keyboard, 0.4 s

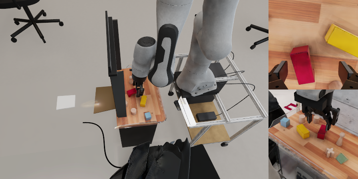R 17 758 529, -10 99 -1, 23 1 -97, 71. Camera 819, 1 82 57, 100 -1 0

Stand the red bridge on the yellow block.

> a9 f1 w6 q5 x10
